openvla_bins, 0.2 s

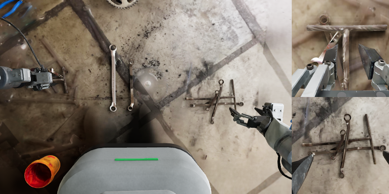R 374 43 610, -5 -40 92, 100 1 6, 101. L -419 -78 731, 20 -7 98, 10 99 5, 30. Camera 789, 6 4 -100

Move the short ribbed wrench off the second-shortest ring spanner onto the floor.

128 128 128 128 128 128 255 128 128 135 128 128 128 76
